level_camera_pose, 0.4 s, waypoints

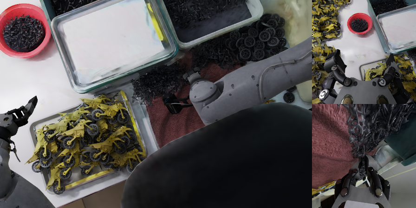R 124 904 237, -7 84 53, -52 -48 70, 6. L -394 732 124, -10 56 82, 99 1 11, 121. Camera 944, 0 99 15, 100 0 0
R531726309493584553448452570006 L401683281490556582599501511121

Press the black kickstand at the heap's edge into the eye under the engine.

R531725309493584553448451570000
